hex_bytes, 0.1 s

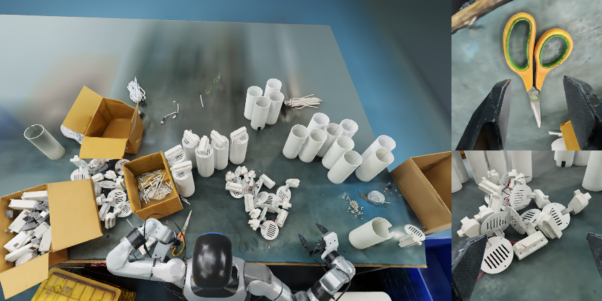R 350 942 242, -44 29 85, 89 6 44, 82. L -187 1048 219, 3 100 6, -90 0 43, 40. Camera 1123, 2 84 54, 100 -3 0

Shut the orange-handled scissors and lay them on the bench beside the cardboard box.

8008008008008008000007FE7FC7FB800800800820
